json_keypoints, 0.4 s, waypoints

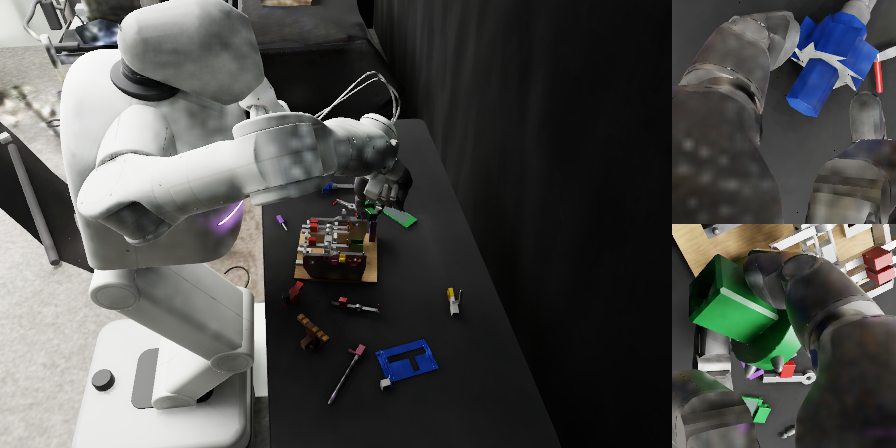R 426 -57 254, -28 -28 -92, -88 -30 36, 19, tips -43 -81 195, -42 -108 196, -24 -78 97, -5 -82 91, 16 -87 80. L 334 330 64, 81 -7 -59, 1 -99 13, 41, tips -48 70 198, -47 121 198, -25 77 99, -5 79 94, 14 83 85. Camera 259 -829 1058, 8 68 -73, 99 -12 0
{"right": {"points": [459.8, -23.0, 363.7, 442.9, -50.9, 246.6, 408.9, -62.6, 260.6], "thumb": [-43.1, -81.3, 195.3], "index": [-42.0, -107.7, 196.1], "middle": [-24.3, -77.8, 96.6], "ring": [-4.5, -81.7, 91.4], "little": [16.2, -87.4, 80.4]}, "left": {"points": [237.0, 338.3, 133.9, 334.2, 300.0, 67.4, 333.6, 360.7, 59.8], "thumb": [-47.6, 70.3, 198.2], "index": [-47.0, 121.0, 198.5], "middle": [-25.3, 76.8, 99.3], "ring": [-5.3, 79.2, 94.0], "little": [13.7, 82.8, 84.6]}}

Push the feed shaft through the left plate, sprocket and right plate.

{"right": {"points": [459.9, -22.7, 363.7, 434.8, -53.7, 250.1, 417.2, -59.7, 257.4], "index": [-42.0, -107.5, 196.0]}, "left": {"points": [239.4, 340.1, 132.9, 336.8, 303.8, 65.7, 334.5, 364.0, 57.4], "index": [-47.1, 121.1, 198.5]}}
